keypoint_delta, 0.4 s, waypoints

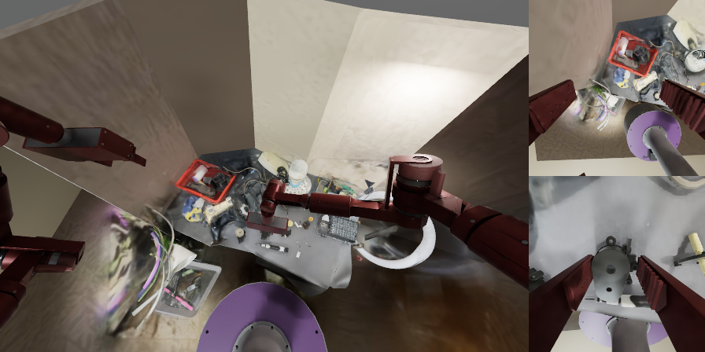R 17 838 215, 1 100 0, 98 -1 -19, 43. L -398 422 304, 4 95 31, 100 -4 -1, 92. Base. Camera 866, 1 85 52, 100 -1 0

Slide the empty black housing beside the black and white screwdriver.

R509509492506499505495500500
